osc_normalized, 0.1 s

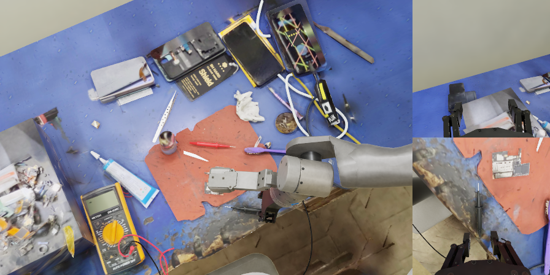R 256 -184 68, 9 14 -99, 85 -52 0, 31. L 470 322 301, 92 -28 -28, -29 -96 3, 72. Camera 112 10 1118, 29 -14 -95, -42 -91 0

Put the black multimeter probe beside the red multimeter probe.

[0.012, 0.017, -0.055, 0.000, 0.000, 0.000, 0.14, 0.000, 0.000, 0.000, 0.000, 0.000, 0.000, -1.00]
